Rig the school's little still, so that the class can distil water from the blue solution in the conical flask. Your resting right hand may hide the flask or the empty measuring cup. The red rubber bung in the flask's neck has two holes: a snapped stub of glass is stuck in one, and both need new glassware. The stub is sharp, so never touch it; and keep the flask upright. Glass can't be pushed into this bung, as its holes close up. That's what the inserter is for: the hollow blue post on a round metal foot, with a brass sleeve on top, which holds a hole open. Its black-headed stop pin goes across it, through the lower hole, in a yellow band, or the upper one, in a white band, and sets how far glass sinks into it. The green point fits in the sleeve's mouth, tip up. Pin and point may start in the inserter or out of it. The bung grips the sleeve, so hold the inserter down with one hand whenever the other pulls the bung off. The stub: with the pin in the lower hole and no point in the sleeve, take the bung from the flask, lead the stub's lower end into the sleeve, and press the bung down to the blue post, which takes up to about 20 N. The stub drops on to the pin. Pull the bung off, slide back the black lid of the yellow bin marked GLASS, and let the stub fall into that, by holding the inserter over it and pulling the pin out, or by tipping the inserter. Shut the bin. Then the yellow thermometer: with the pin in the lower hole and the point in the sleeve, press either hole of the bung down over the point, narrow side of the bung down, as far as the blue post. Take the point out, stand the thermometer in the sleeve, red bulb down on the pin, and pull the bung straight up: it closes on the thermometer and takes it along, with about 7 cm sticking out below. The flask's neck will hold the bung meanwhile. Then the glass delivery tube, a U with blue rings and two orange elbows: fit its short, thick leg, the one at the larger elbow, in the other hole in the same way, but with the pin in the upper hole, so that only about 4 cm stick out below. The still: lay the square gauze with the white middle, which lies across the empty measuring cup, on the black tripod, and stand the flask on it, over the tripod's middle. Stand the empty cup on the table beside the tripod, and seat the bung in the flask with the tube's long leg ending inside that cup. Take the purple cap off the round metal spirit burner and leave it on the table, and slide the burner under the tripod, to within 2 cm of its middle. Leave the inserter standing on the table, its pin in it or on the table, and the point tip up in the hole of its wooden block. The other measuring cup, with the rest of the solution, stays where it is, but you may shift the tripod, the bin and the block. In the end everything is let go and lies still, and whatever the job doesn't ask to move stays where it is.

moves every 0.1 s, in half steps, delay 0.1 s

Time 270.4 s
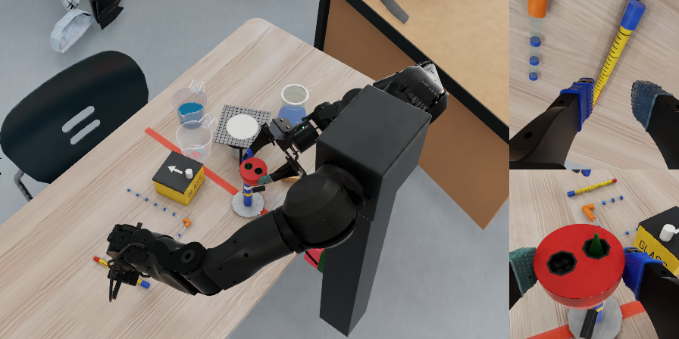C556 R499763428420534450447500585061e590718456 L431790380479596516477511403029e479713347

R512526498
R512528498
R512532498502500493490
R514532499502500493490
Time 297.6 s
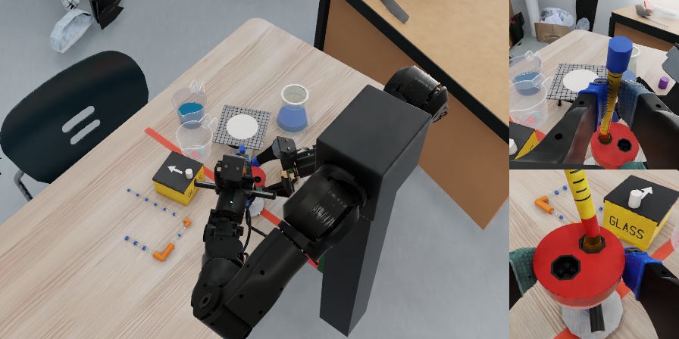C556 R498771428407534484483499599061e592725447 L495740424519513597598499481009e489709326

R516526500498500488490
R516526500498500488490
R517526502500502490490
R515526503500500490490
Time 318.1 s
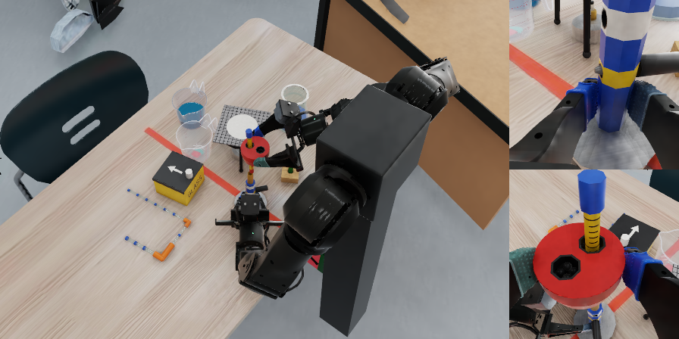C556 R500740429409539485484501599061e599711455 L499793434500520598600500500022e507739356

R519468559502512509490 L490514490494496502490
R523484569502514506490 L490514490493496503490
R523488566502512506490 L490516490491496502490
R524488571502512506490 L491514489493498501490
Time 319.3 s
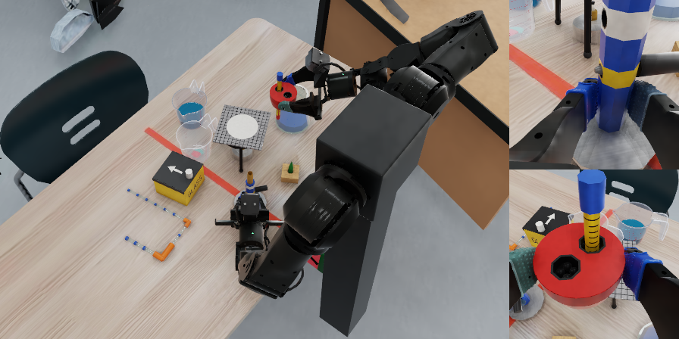C556 R517738468407536510511501599061e607685457 L498793434500519598600500500022e507739356

R523488569502514506490 L491514489493496501490
R524490568502514506490 L491514489491496502490
R524490568504512505490 L491514489493498501490
R524492571502512506490 L491514489493498501490
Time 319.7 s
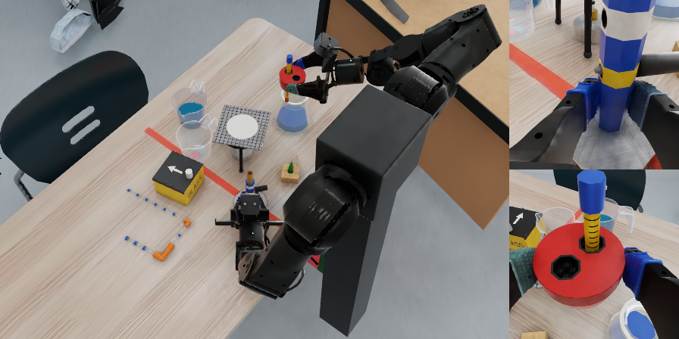C556 R522739481409536518520500598061e608682456 L498793434500520598600500500022e507739356

R524490571502512506490 L491514489494498502490
R518494563504508505490 L491514489493498501490
R509496552503504507490 L492514491493498501490
R502494544503502507490 L490514490493498501490
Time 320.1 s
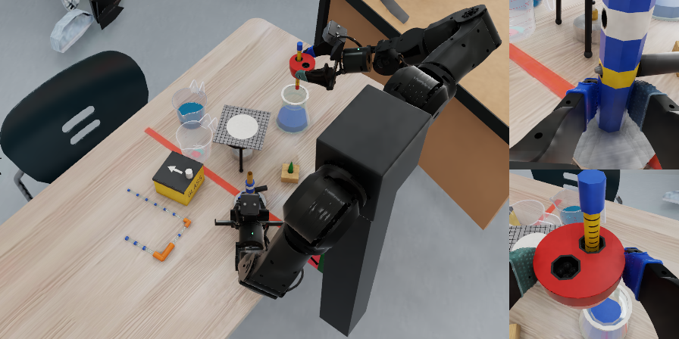C556 R528741493410537524525500597061e608683457 L498793434500520598600500500022e507739356

R499490537503502507490 L490514490493498501490
R495484525503502507490 L492514491493498501490
R490492510503500507490 L490514490493498501490
R487498503502498509490 L491514492493498501490
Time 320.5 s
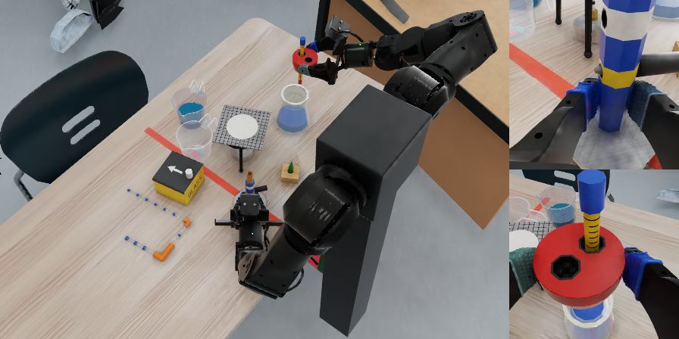C556 R529743498411538525526499596061e607687457 L498793434500520598600500500022e507739356

R487498503502500509490 L490514490493498501490
R488496504503500507490 L491514489491498502490
R490496503503500507490 L492514491493496503490
R490496503502500509490 L492514491493498501490
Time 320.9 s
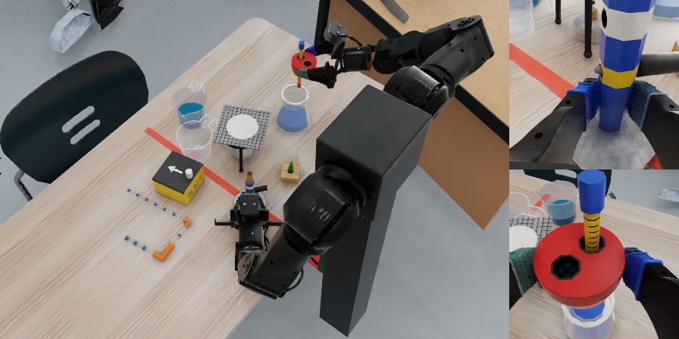C556 R529746497410537524526500597061e607690457 L498793434500520598600500500022e507739356

R490496503502500509490 L492514491493498501490
R491492505502500509490 L491514489493498501490
R491486502502500509490 L491514489494498502490
R491482502503500507490 L490514490494496502490
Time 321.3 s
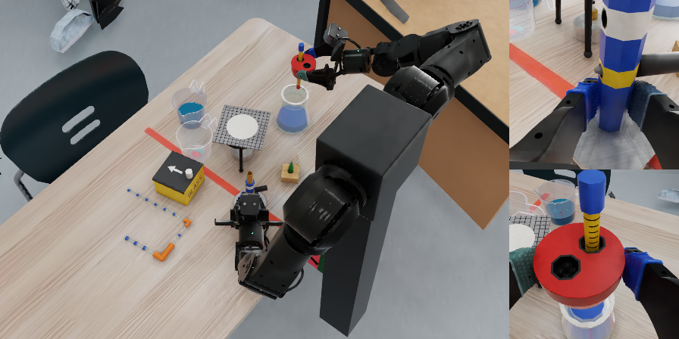C556 R529748498410536524526500597061e607691457 L498793433500520598600500500022e507739355

R490484500502500506490 L492514491493498501490
R490484500502500506490 L492514491493498501490
R490484500502500506490 L492514491493498501490
R490484500502500506490 L492514491493498501490
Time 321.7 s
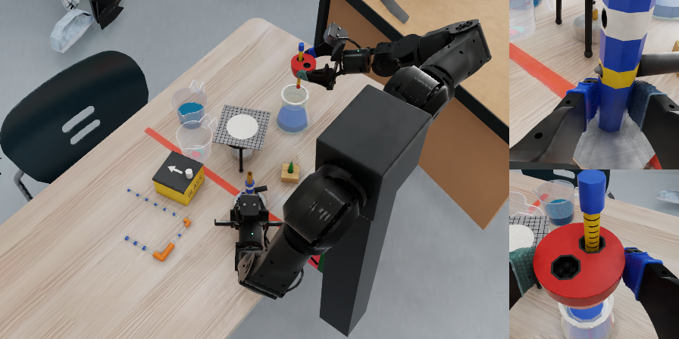C556 R529748498410537525526499596061e607691457 L498793433500520598600500500022e507739356

R490484500501500507490 L491514492493498501490
R490484500501498507490e503508495 L491514492493498501490
R491484502502500506490 L491514492493496501490
R491484502503500507490 L491514492493498501490
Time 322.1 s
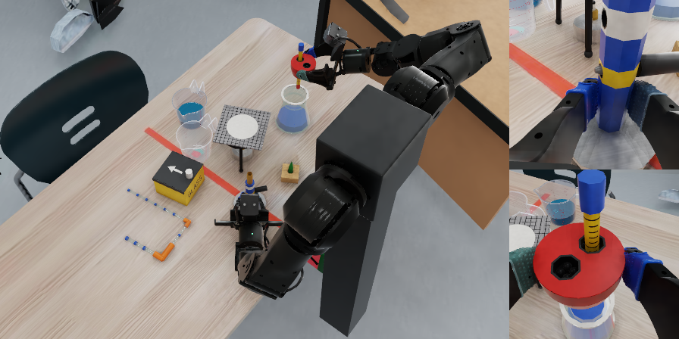C556 R529748498410537524526499597061e607692457 L498793433500520598600500500022e507739356

R491486502502500506490 L492514491493498501490
R491484502502500509490 L492514491493498501490
R490484500502500509490 L492514491493498501490
R490484500501500507490 L491514492493496501490
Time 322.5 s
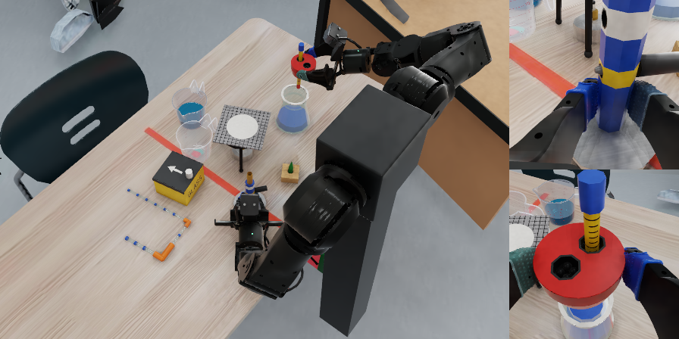C556 R529748498410536525526499597061e607692456 L498793433500520598600500500022e507739356

R491484502501500507490 L491514492493496501490
R491484502502500506490 L492514491493498501490
R491484502503500507490 L494516492493498501490
R491484502502500506490 L494514492493498501490
R491484502501500507490 L492514491493498501490
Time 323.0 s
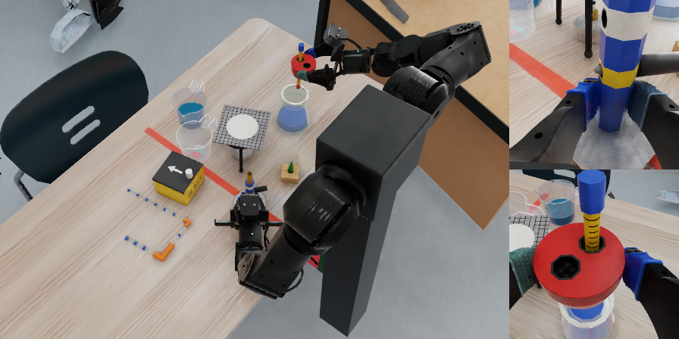C556 R529748498410537524526499597061e607692456 L498793433500519598600500500022e507739356

R491484502501500507490 L492514491493498501490
R490482503503500507490 L492514491493498501490
R490482503503500507490 L492514491493498501490
R490482503502500509490 L492514491491498502490
R491482502502500509490 L491514492491498502490
R491482502501500507490 L492514491493498501490
R491484502502500506490 L492514491493498501490
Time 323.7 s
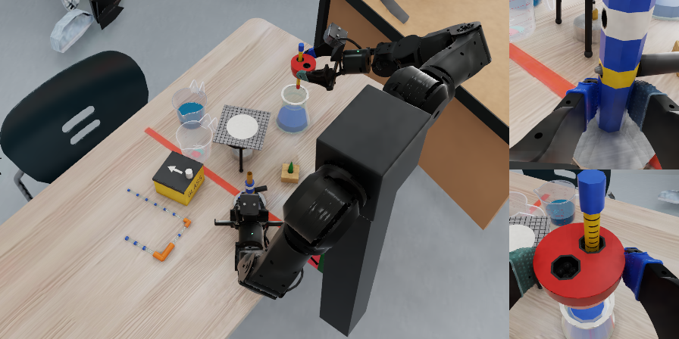C556 R529748498410536524526500597061e607693456 L498793433500520598600500500022e507739355

R491484502502500506490 L492514491493498501490
R491484502502500506490 L492514491493498501490
R491484502502500506490 L492514491493498501490
R484500503503500510490 L492514491494496502490
R476518502504500512490 L492514491494496502490
R478524502502500512490 L492514491493498501490
R485516504502502512490 L492514491493498501490
